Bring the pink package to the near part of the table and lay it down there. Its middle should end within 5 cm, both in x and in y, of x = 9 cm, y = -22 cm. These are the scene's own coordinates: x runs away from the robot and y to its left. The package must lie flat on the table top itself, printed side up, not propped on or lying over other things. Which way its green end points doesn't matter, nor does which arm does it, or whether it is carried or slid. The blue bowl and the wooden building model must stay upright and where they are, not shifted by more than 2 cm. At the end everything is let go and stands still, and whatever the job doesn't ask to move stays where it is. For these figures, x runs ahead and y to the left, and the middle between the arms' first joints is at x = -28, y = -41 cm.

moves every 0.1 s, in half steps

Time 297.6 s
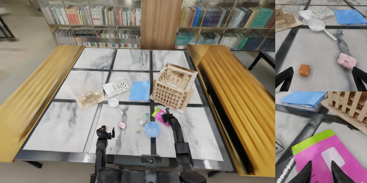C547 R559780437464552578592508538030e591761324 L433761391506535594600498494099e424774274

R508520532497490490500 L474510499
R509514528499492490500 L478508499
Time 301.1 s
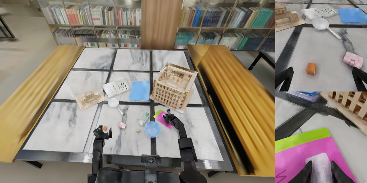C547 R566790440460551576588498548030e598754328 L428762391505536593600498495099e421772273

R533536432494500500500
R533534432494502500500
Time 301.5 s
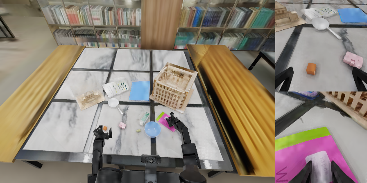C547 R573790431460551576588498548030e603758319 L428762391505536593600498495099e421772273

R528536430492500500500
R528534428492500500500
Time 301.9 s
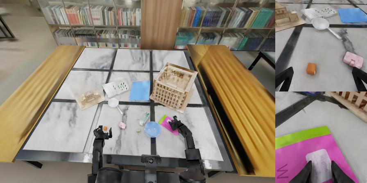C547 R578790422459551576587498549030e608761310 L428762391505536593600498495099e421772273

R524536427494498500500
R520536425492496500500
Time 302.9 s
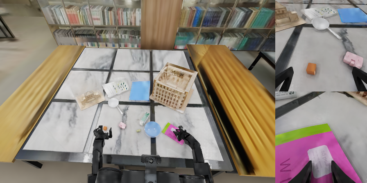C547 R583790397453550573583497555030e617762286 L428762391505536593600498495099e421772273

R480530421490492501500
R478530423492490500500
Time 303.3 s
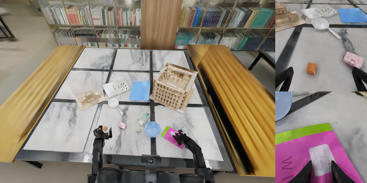C547 R580790387450551570580497560030e618762279 L428762391505536593600498495099e421772273

R470528427492492500500
R468528430490492501500
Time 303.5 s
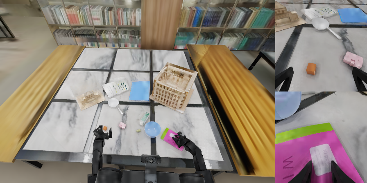C547 R578790383448551569579497562030e618762275 L428762391505536593600498495099e421772273

R477526447490494501500
R479526449492494500500
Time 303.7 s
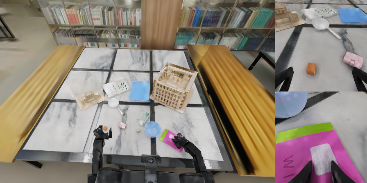C547 R577790380447551568578497563030e619762273 L428762391505536593600498495099e421772273

R477526449492494500500
R475526447492494502500
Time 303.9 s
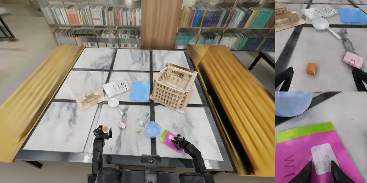C547 R575790378446551567577497564030e619762271 L428762391505536593600498495099e421772273

R482524459492496502500
R484522463492496500500
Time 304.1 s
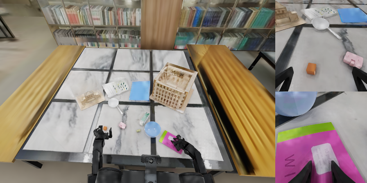C547 R574790376445551567576497565030e619762270 L428762391505536593600498495099e421772273

R482522465492496500500
R480520463492496502500
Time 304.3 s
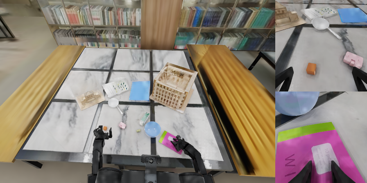C547 R573790375445551566576497565030e619762270 L428762391505536593600498495099e421772273

R478518465492496502500
R478518465492496500500
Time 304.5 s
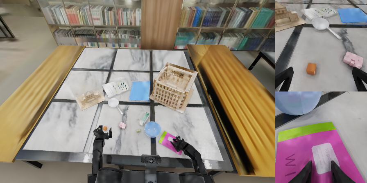C547 R573790374445552565575497566030e618762269 L428762391505536593600498495099e421772273

R476516465494496502500
R480516469494496502500
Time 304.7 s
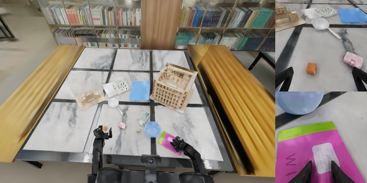C547 R572790373445552565575497566030e618762268 L428762391505536593600498495099e421772273

R485516473494498502500
R487516477494498502500
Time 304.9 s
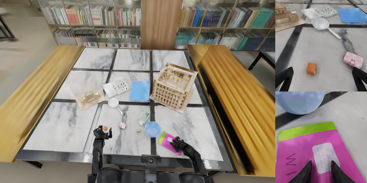C547 R572790373444552565575497567030e618762268 L428762391505536593600498495099e421772273

R487518477494498502500
R487518479494498502500
R487516479494498502500
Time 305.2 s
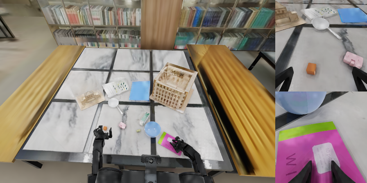C547 R571790372444552564574497567030e618762268 L428762391505536593600498495099e421772273

R489516481494498502500
R493516486
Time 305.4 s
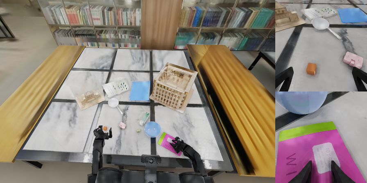C547 R571790372444552564574498567030e618762267 L428762391505536593600498495099e421772273

R493516486
R493516488
R495516488
R495516488
R495516488
R495514488
R497514488
R497514488
R497514490
R495514490
R495514490
R497514490
R497514490
R497514490
R497514490
R497514490
R497514490
R497514490
R497514490
R493510484
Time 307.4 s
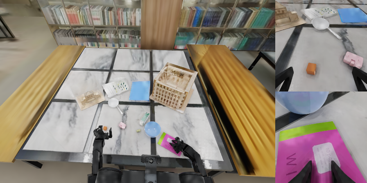C547 R570790371443552564574498567030e618762267 L428762391505536593600498495099e421772273

R491508480
R485508475
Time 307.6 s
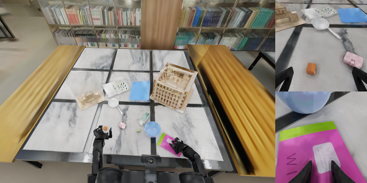C547 R569790369443553563574498568030e618762266 L428762391505536593600498495099e421772273

R483508475
R476508471
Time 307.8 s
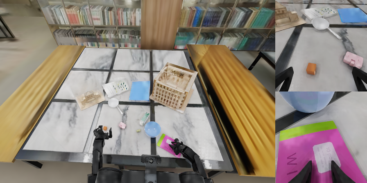C547 R568790367443553563574499568030e618762264 L428762391505536593600498495099e421772273

R472506471
R468506472498498502500
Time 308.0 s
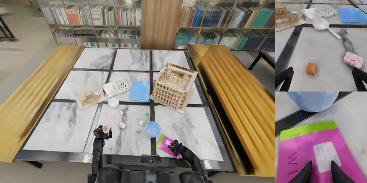C547 R566790365443553563573499568030e617762262 L428762391505536593600498495099e421772273

R469506474
R469506474500498500500
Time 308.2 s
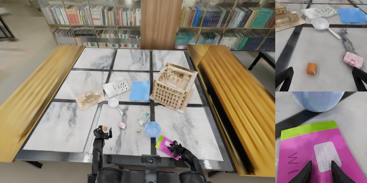C547 R564790363443553562573499568030e616763260 L428762391505536593600498495099e421772273

R465506472500496500500
R463504472498494502500
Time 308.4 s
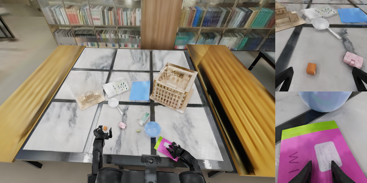C547 R561790360442553561572499569030e615763258 L428762391505536593600498495099e421772273

R463504474
R461504476498496500500
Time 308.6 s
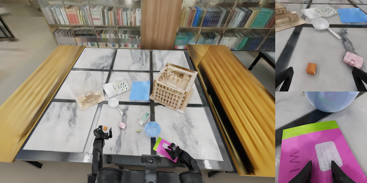C547 R558790358441553560571499571030e614764257 L428762391505536593600498495099e421772273

R457502476500494500500
R457502480500494502500
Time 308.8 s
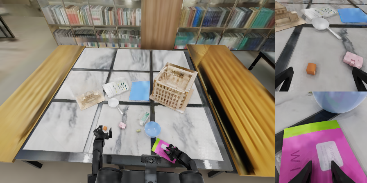C547 R555790356440554559569499572030e613764257 L428762391505536593600498495099e421772273

R457502480500494502500
R455502484500494502500
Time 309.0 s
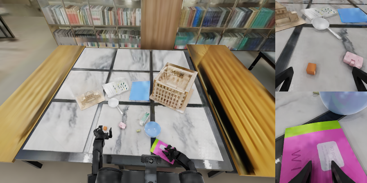C547 R551790354438553558568499574030e612765256 L428762391505536593600498495099e421772273

R451502486498494502500
R451502490500494500500
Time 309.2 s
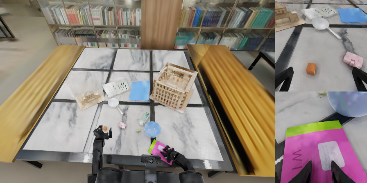C547 R547790352437554556566499575030e610766256 L428762391505536593600498495099e421772273

R452502494500494500500
R452502498500492502500
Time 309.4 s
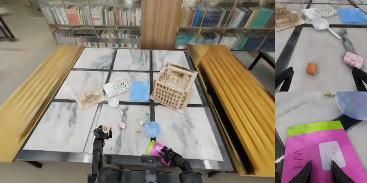C547 R542790351435554554564500577030e608767257 L428762391505536593600498495099e421772273

R454502506500492502500
R457502512500494500500
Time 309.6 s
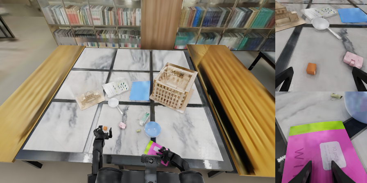C547 R538790350433553552561500579030e607769258 L428762391505536593600498495099e421772273

R459502516502496500500
R500500500500500500500
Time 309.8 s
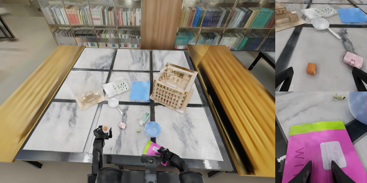C547 R536790350433553551560500580030e606769258 L428762391505536593600498495099e421772273

R500500500500500500500
R510500503
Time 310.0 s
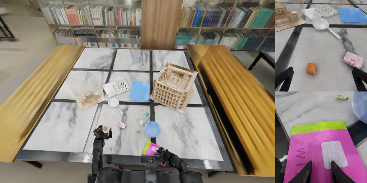C547 R535790349432553550560501580030e605769258 L428762391505536593600498495099e421772273

R512500509
R512500509
R507502512504506496500
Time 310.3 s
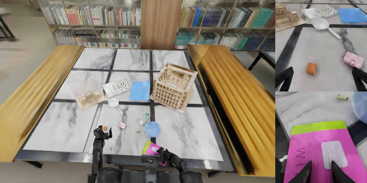C547 R535790349432553551560501580030e605770258 L428762391505536593600498495099e421772273

R501506514506508494500
R489504515504508496500
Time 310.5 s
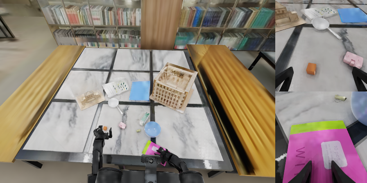C547 R535790350434553553562497579030e604770258 L428762391505536593600498495099e421772273

R477504515
R471504516500500500500
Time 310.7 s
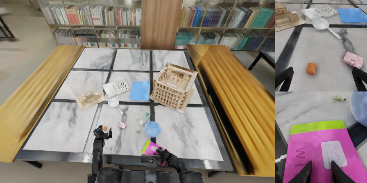C547 R532790350435553554563498578030e602771258 L428762391505536593600498495099e421772273

R469504520
R469504526500498500500
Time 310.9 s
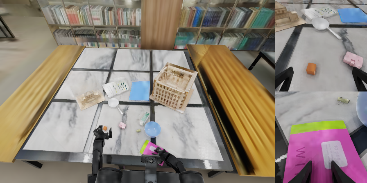C547 R529790350434553553561498579030e600772259 L428762391505536593600498495099e421772273

R467506526
R469508530500498500500
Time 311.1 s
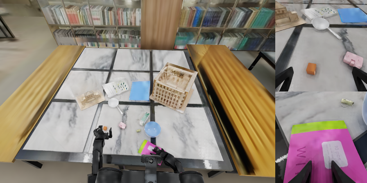C547 R525790351433553552560499580030e598774261 L428762391505536593600498495099e421772273

R469508530
R472508532500498498500
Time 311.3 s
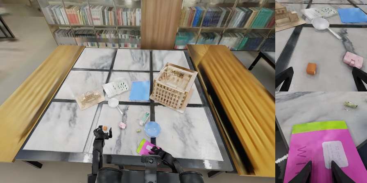C547 R522790352432553551559499581030e596775263 L428762391505536593600498495099e421772273

R471508530500498498500
R471508530500498498500
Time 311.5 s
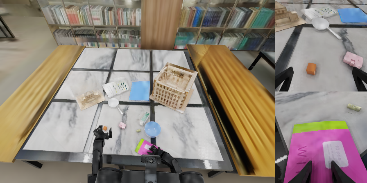C547 R519790353431553550558499582030e594776265 L428762391505536593600498495099e421772273

R469510530500498498500
R469510530500496498500
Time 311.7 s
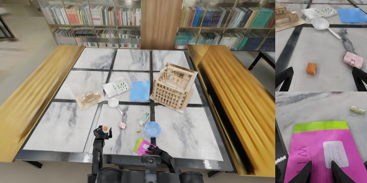C547 R515790354430553549556498583030e592777268 L428762391505536593600498495099e421772273

R469510530
R471510530498498498500
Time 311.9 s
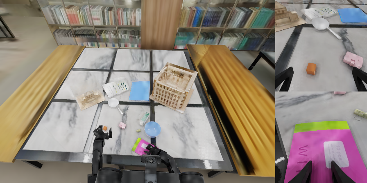C547 R512790355429553547555498584030e590778270 L428762391505536593600498495099e421772273

R469510530498498498500
R471512530498498498500
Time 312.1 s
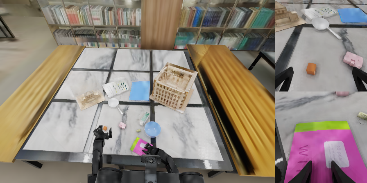C547 R509790356429553546554499584030e587778273 L428762391505536593600498495099e421772273

R471512530500498496500
R471512530
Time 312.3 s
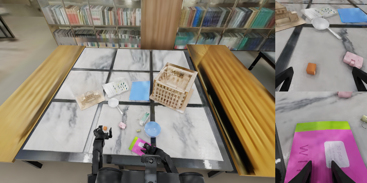C547 R505790358428553545552498585030e585779275 L428762391505536593600498495099e421772273

R469512530498498498500
R469512528
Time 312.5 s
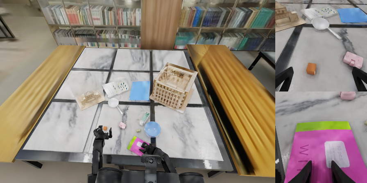C547 R502790359427553544551499586030e583780277 L428762391505536593600498495099e421772273

R471514530
R471512530
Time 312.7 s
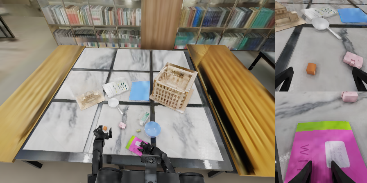C547 R499790360427553544551498586030e580780279 L428762391505536593600498495099e421772273

R471512528
R469512528
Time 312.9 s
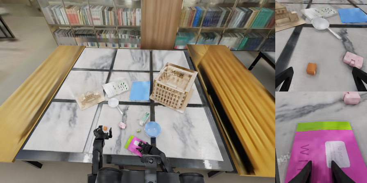C547 R495790361427553544551499586030e578780281 L428762391505536593600498495099e421772273

R469512528
R469514528
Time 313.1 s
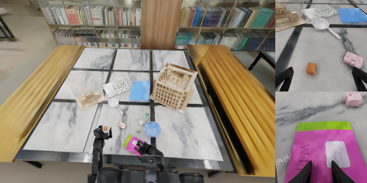C547 R492790362427553544551499586030e575781282 L428762391505536593600498495099e421772273

R471514528
R471514530
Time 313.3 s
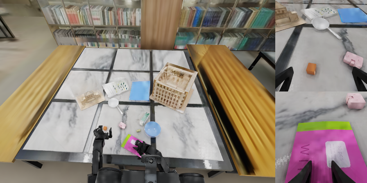C547 R489790363427552544551499586030e572781284 L428762391505536593600498495099e421772273

R471514530
R471514528
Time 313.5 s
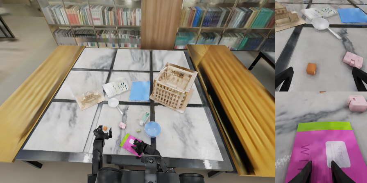C547 R485790365427552544551499586030e570781286 L428762391505536593600498495099e421772273

R471514528e488494541
R471514528e492492544
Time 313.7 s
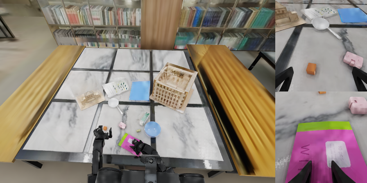C547 R482790366427552544551499586030e568781288 L428762391505536593600498495099e421772273

R469514526
R473514527
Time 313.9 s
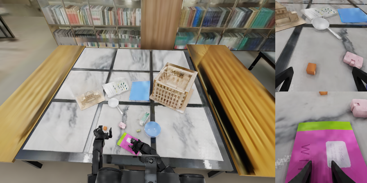C547 R479790367427552544551498586030e567780291 L428762391505536593600498495099e421772273

R469512528
R469512528
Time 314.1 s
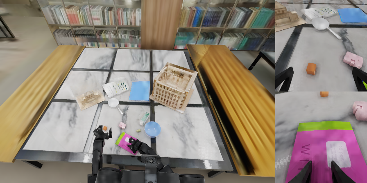C547 R475790368427552544551499586030e564780293 L428762391505536593600498495099e421772273

R471514528e490488547
R477514525e500488548
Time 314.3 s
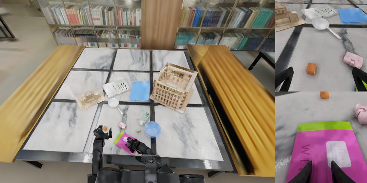C547 R471790369427552544551499586030e563779296 L428762391505536593600498495099e421772273

R485516521500498494500
R501496522
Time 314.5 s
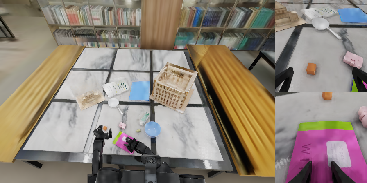C547 R469790370427553543550498587030e562779298 L428762391505536593600498495099e421772273

R507474522
R535442518500498498535
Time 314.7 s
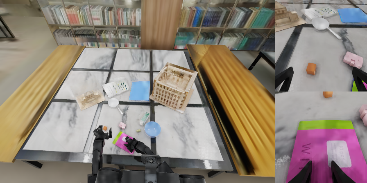C547 R470790368428557540549500587037e563778299 L428762391505536593600498495099e421772273

R561412517504494502535e558486537
R588388528512494505540e580480542
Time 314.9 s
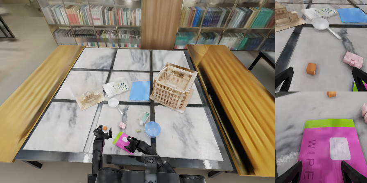C547 R475785366426558535545504589067e567778300 L428762391505536593600498495099e421772273

R596378533516490501540
R562378531514496505528
